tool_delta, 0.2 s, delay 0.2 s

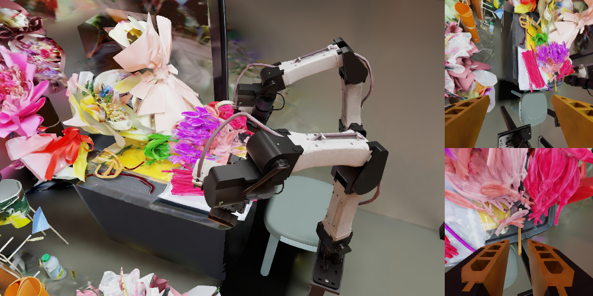R 112 806 977, -14 94 32, 42 -24 88, 25. L -5 612 509, -40 75 53, 32 -43 85, 94. Camera 931, -1 68 73, 100 1 0

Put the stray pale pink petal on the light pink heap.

R496489503501500545499 L500500500500500500500
